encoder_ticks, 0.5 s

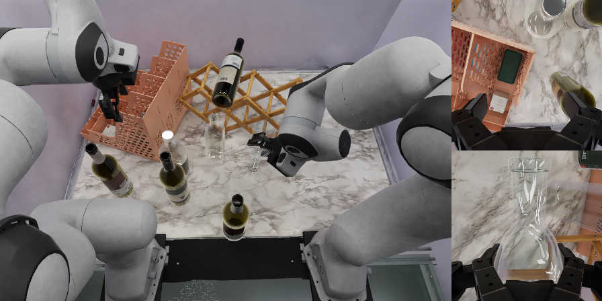R joints 27 -6 6 -163 141 157 55, 320 -86 98, 40 54 -74, 26 71 66, 60. L joints 1 -41 1 -152 0 112 46, 334 310 315, 1 0 -100, -100 0 -1, 85. Camera -165 40 935, 50 -2 -87, -2 -100 1
2355,1978,2120,189,3652,3836,2668,60,2054,1586,2054,315,2051,3323,2570,85

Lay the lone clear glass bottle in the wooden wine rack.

2315,2063,2080,262,3553,3813,2670,20,2054,1586,2054,315,2051,3323,2570,85
